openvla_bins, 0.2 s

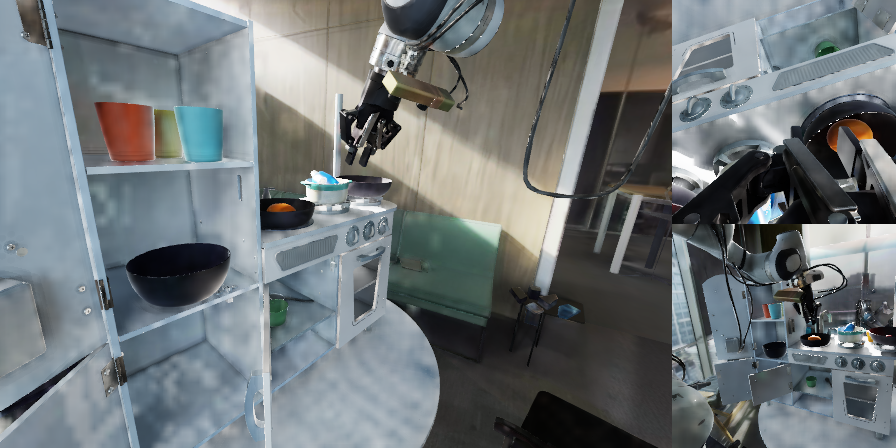R 44 -133 604, -31 80 51, -85 0 -52, 31. Camera 643, 4 -96 -27

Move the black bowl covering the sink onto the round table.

119 124 142 133 130 135 92
